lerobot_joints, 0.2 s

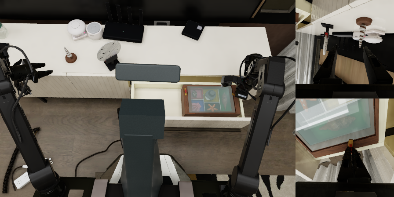R joints -16 119 -86 28 4 -84, 388 -437 135, 0 1 -100, 95 -31 0, 5. L joints 35 113 -78 12 -68 -123, 432 434 262, 52 -61 -59, 69 71 -13, 49. Camera -5 -12 1069, 36 0 -93, 3 -100 1
{"right_j1.pos": -16.2, "right_j2.pos": 119.3, "right_j3.pos": -86.0, "right_j4.pos": 27.6, "right_j5.pos": 4.2, "right_j6.pos": -84.4, "right_grip.pos": 5, "left_j1.pos": 34.9, "left_j2.pos": 112.7, "left_j3.pos": -78.3, "left_j4.pos": 11.7, "left_j5.pos": -68.0, "left_j6.pos": -122.9, "left_grip.pos": 49}

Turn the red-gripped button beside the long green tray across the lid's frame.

{"right_j1.pos": -16.1, "right_j2.pos": 118.5, "right_j3.pos": -83.4, "right_j4.pos": 24.1, "right_j5.pos": 4.6, "right_j6.pos": -104.1, "right_grip.pos": 3, "left_j1.pos": 34.9, "left_j2.pos": 112.7, "left_j3.pos": -78.3, "left_j4.pos": 11.7, "left_j5.pos": -68.0, "left_j6.pos": -122.9, "left_grip.pos": 49}
